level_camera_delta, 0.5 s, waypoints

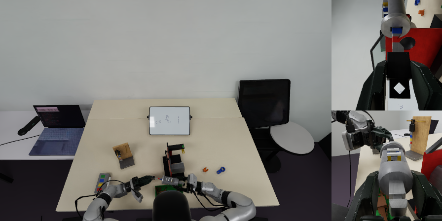R 30 877 290, -98 1 19, 19 2 98, 36. L -94 876 308, 93 1 36, 0 100 -1, 26. Camera 1009, -1 75 67, 100 2 0

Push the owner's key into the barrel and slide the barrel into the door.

R500500501500500500464 L515499498500502497474
